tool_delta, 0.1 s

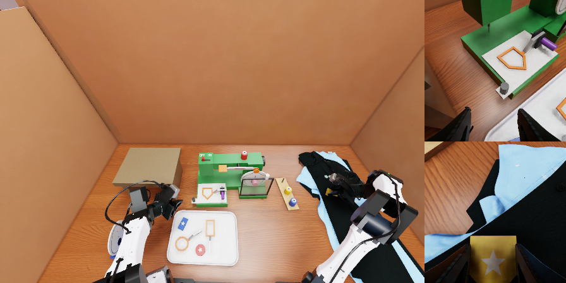R 570 797 414, -44 81 39, 61 -6 79, 39. L -181 713 348, 53 57 63, 77 0 -64, 42. Camera 863, -2 71 70, 100 3 0

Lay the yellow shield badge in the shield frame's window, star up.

R508506486496499497490 L500500500500500500499
